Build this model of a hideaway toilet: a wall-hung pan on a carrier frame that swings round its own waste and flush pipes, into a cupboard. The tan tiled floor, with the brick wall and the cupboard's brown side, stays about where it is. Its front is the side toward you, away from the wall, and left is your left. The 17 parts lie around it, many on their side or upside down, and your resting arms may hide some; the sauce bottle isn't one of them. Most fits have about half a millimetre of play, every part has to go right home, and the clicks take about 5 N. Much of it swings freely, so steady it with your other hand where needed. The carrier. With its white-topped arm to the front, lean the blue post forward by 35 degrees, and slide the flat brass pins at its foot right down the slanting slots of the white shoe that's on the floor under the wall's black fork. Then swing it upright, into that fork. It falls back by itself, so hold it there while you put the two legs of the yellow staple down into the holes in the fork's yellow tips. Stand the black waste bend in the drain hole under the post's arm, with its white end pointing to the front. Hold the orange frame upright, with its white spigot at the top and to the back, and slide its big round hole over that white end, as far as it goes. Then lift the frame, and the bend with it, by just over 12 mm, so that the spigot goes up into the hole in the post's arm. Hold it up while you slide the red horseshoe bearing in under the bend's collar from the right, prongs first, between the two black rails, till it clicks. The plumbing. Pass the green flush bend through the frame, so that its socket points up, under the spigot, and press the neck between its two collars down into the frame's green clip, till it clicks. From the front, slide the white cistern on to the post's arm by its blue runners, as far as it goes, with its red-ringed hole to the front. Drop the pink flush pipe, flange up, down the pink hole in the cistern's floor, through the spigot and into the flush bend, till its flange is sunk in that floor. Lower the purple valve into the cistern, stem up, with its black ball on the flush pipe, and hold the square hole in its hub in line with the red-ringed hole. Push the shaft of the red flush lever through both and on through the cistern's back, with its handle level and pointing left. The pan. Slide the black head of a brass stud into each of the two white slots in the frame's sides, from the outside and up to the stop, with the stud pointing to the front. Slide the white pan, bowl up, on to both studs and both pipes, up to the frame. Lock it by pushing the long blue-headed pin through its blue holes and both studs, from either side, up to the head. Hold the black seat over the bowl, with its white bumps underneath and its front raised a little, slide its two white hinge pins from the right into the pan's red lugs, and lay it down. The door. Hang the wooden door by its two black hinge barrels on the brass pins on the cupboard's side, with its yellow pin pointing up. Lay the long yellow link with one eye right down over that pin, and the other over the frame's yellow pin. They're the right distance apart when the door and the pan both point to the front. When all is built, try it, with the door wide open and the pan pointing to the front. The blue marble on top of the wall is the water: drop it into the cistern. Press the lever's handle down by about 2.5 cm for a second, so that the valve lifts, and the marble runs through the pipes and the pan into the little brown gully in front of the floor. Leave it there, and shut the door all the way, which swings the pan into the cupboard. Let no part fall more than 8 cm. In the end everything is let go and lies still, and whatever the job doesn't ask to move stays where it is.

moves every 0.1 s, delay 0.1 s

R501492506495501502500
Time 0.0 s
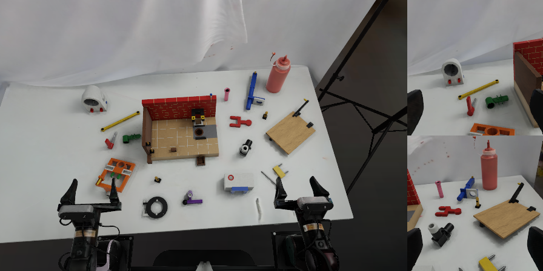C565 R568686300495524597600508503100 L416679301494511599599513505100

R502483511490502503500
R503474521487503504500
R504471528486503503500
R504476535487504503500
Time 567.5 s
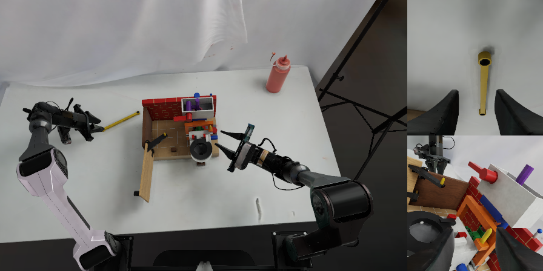C565 R511686336415511552541452578039 L394723367545586524452501588033

R508506501496501499500 L496501506500498502500
R505505501498500498500 L498499504
R503505501 L498497504
R503505501 L498496504
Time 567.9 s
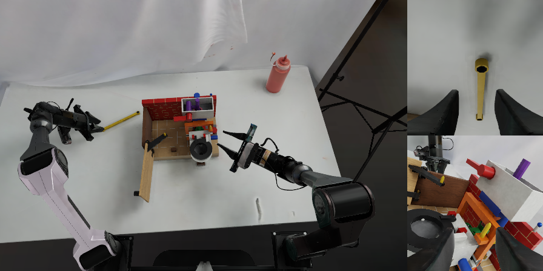C565 R513686336415512552542456579039 L394724368545586523450502587033

R503504502 L498496504
R503504502 L498497504
R503504502 L499497504
R502504502 L500497503
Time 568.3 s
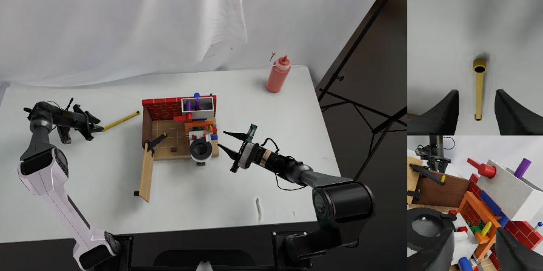C565 R513686336415513551542455579039 L393724368544587524450501587033

R501503501 L501498501
R501502501
hold
hold
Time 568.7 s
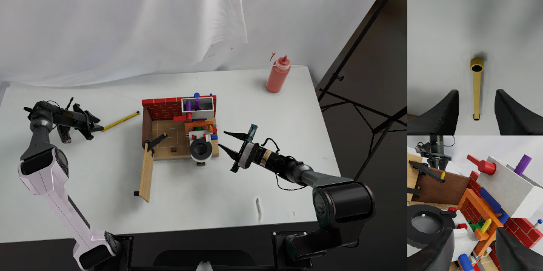C565 R514687336416514552541455579039 L393724369543587524450501587033

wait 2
L505507503
L508513505
L511517506
L509518504
L508518502
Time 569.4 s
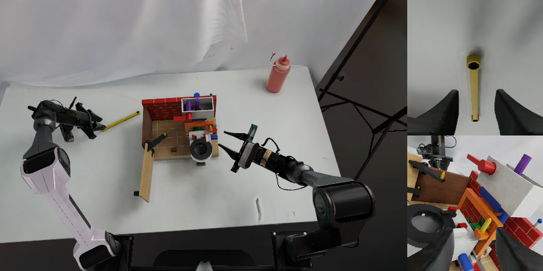C565 R514687336416514552541455579039 L395726371542587525450499587033

L507516501
L507515501
L506512500
L506512500
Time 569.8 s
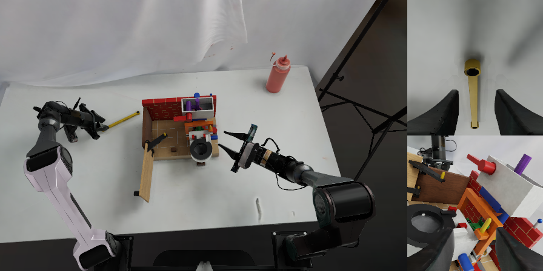C565 R514687336416514552541455579039 L396729372542587525450499587033

L506513500
L507514500
L507514500
L505511499
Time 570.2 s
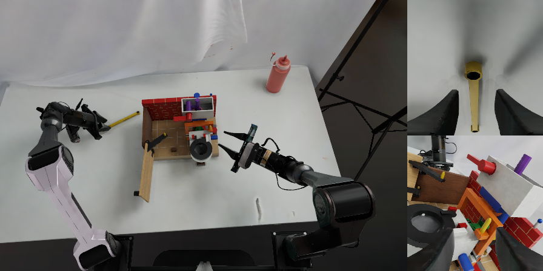C565 R514687336416514552541455579039 L398731372542587525450499587033

L504509498
L503507498499500498467
L503507498499500498467
L503506498499500498482
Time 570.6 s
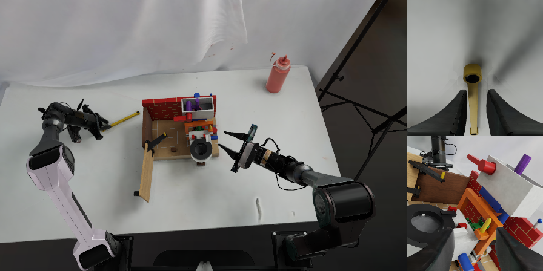C565 R514687336416514552541455579039 L398732372542587525450499586012

L503507498499500498493
L502506498499500499493
L502506497498500499493
L501506497
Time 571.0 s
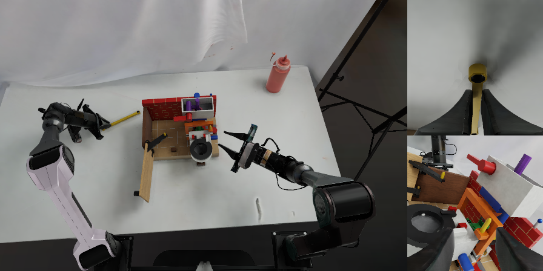C565 R514687336416514552541455579039 L398732373542587526449499586007

L501505498
L501505498
L501505498
L501504498
L501504498
L501504498
L501504498
L501504498
L501504498
L501504498
L501503498
L501504498
L501504498
L501503498
L501494499
L501484500500500500493
L501477499
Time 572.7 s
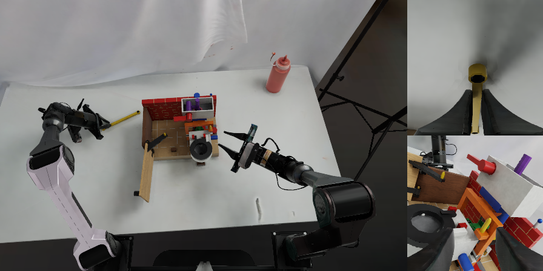C565 R514687336416514552541455579039 L398732373543587526449500586007

L500471499
L499472502
L497473505504500502493
L496474507505500503493
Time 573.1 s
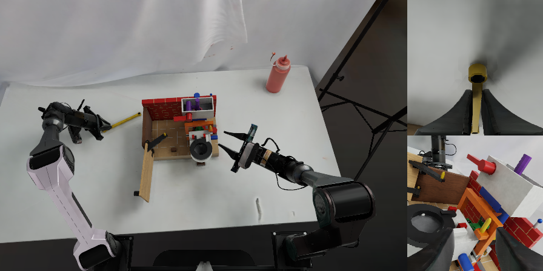C565 R514687336416514552541455579039 L400731370545587521450505586007

L496474508505500503493
L496475508505500503493
L496475508505500503493
L497479506505500502493
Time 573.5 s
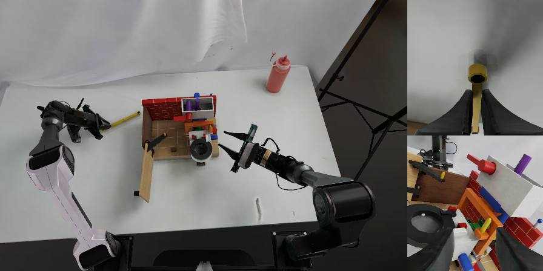C565 R514687336416514552541455579039 L399729371544587522450503586007

L498488503503500501493
L499495501
hold
hold
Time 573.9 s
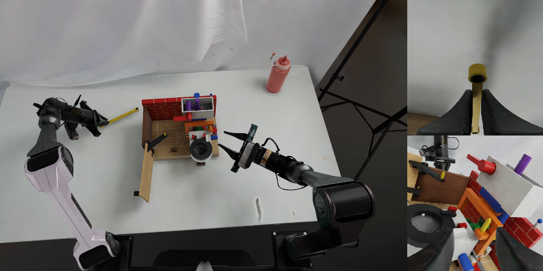C565 R514687336416514552541455579039 L399725372543587525450500586007

hold
L500506500
L500511500
L500515501
L500519500
L500519500
L501518499
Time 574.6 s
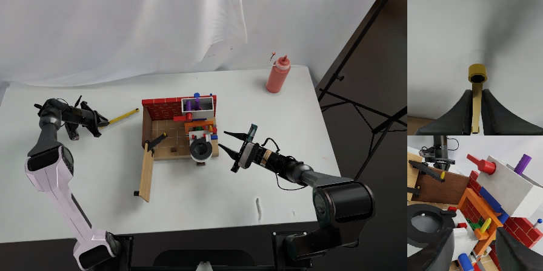C565 R514687336416514552541455579039 L398727373542587525450499587007

L501516499
L501515499
L501515499
L501513499499499500515
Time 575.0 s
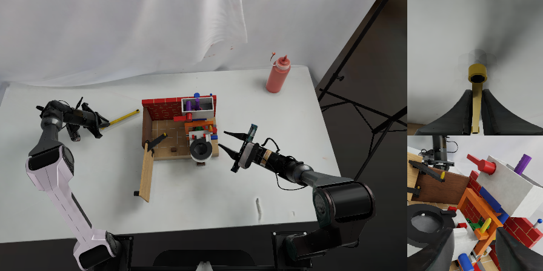C565 R514687336416514552541455579039 L398729373542587525450499587007

L501511499499499500515
L501510499499500499510
L502509499
L501509499
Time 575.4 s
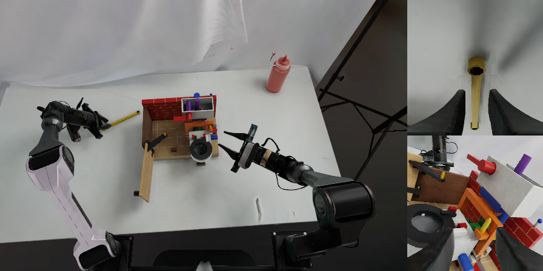C565 R514687336416514552541455579039 L398730373542587525450499586021

L501507499
L501504500
hold
L500502500
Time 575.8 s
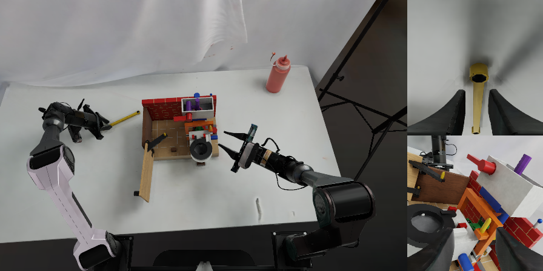C565 R514687336416514552541455579039 L399732373543587525450500586021

L500504499
L500504499
L500504500
L500503500
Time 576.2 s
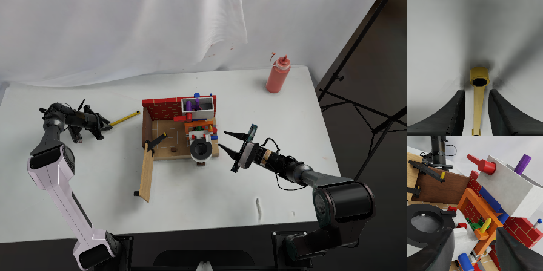C565 R514687336416514552541455579039 L399733372543587525450500586021

hold
hold
hold
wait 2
L500500500500500500479
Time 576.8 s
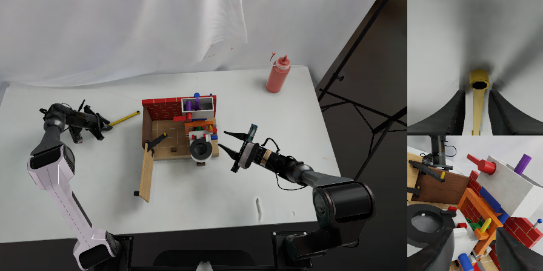C565 R514687336416514552541455579039 L399734372543587525450500586021

L500500500500500500479
L500500500500500500492
L500500500500500500492
L500500500500500500492
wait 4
L500492500
L500484500
L501477500
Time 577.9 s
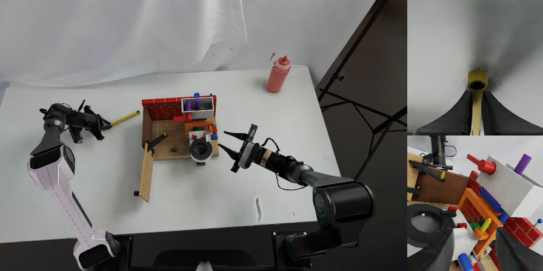C565 R514687336416514552541455579039 L399734372543587525450500586008

L500470500
L499474501
L499481501
L499488500
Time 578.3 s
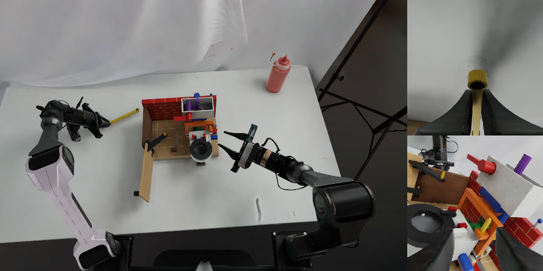C565 R514687336416514552541455579039 L399728372544587525450501586008

L498491500
L499491501
L499491501
L498492501
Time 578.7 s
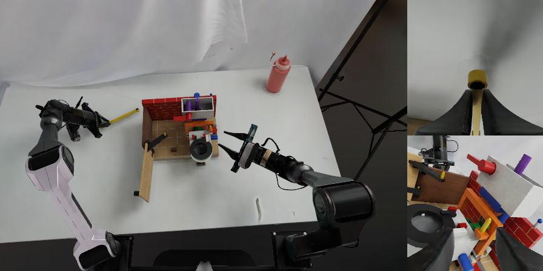C565 R514687336416514552541455579039 L399728372544587524450501586008

L499495501
L500497500
hold
hold
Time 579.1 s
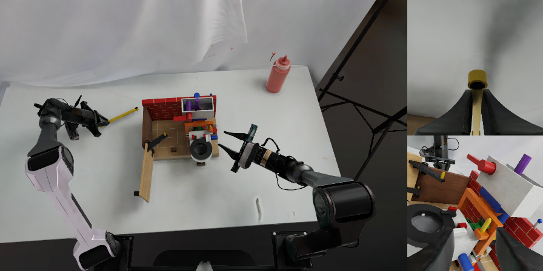C565 R514687336416514552541455579039 L399726372543587525450500587008

hold
hold
L507491501501500499492
L513481502502500499492
L523468503504499497492
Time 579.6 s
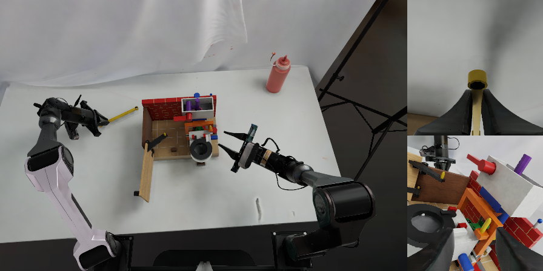C565 R514687336416514552541455579039 L399724373543587526450499587008

L531461502505499496492
L539456500505499494492
L542452499506499494493
L543451496506499493492
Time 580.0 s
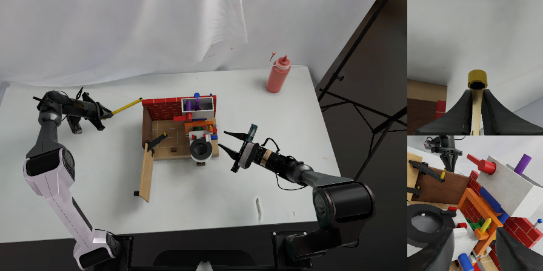C565 R514687336416514552541455579039 L409710374545584531450495586008

L542452494505499493492
L540458492504499493492
L539463490504500494492
L539471487503502495492
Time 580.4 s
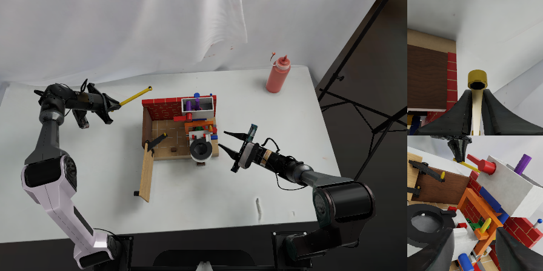C565 R514687336416514552541455579039 L422693373549579537449491586008

L538477486502503496492
L535481487502503497492
L534482486502503498492
L535482484502503498492
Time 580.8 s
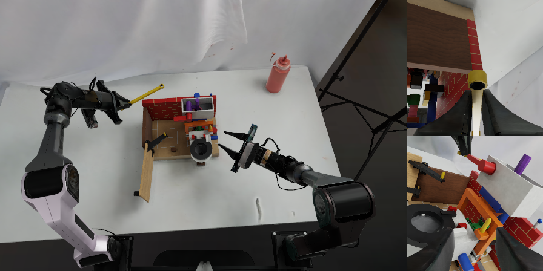C565 R514687336416514552541455579039 L434684368553577536453490588008

L535482483503503498492
L523489490502501498492
L522489489502501498492
L525488486502502498492
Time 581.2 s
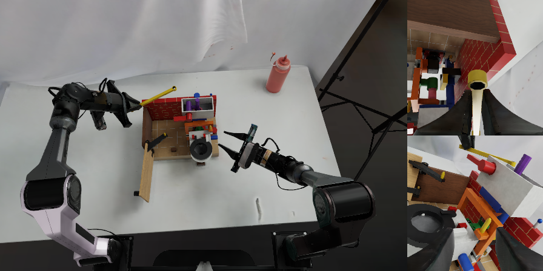C565 R514687336416514552541455579039 L445678362555575535458489590008

L529485483503502498492
L531484481503503497492
L530484479503503497492
L526487482503502497492
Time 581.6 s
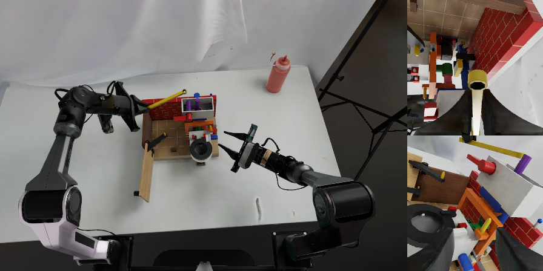C565 R514687336416514552541455579039 L454673356558574535462487591008

L526487480503502497492
L526486478503503497492
L523488480502503497492
L524496478501504499492
